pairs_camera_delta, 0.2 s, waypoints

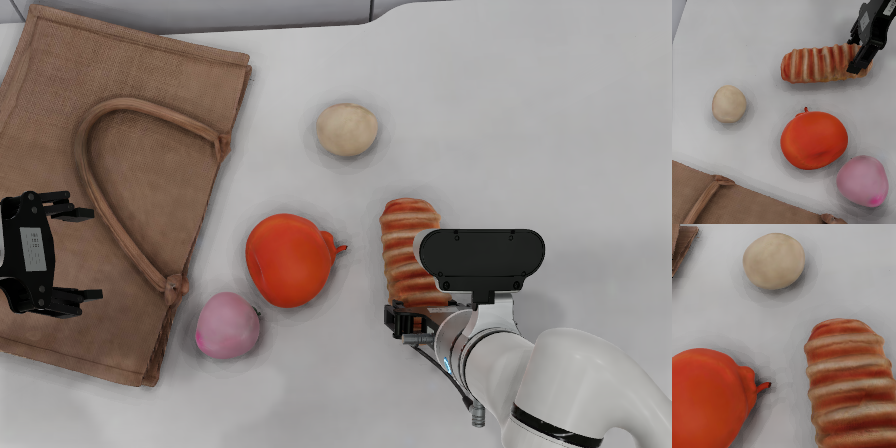R 87 85 895, -16 -10 98, 99 0 16, 46. L -208 25 743, 47 6 88, 14 98 -15, 59. Camera 932, 0 -30 -95

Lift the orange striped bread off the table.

R: position x=-12 y=-15 z=-21 rotation rx=+1.1 ry=-2.4 rz=-10.1 grip=-45 | L: position x=+1 y=+0 z=-1 rotation rx=+0.1 ry=+0.0 rz=+0.2
